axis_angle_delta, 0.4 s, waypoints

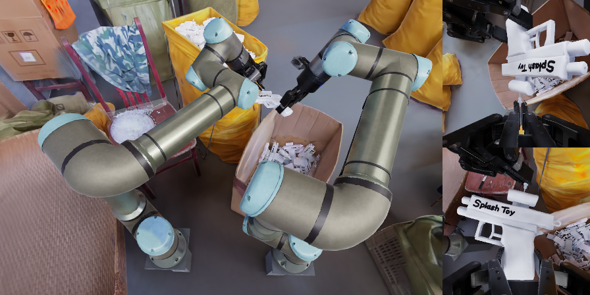R 411 -187 806, -4 44 -90, 65 -68 -36, 47. L 512 -106 818, 22 -51 -83, -43 71 -56, 5. Camera -189 7 1419, 57 3 -82, 4 -100 -2

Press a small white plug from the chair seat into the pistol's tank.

right position: 0.0 0.0 0.0; gripper: 0.7
left position: -0.5 -0.2 0.1; gripper: 0.0
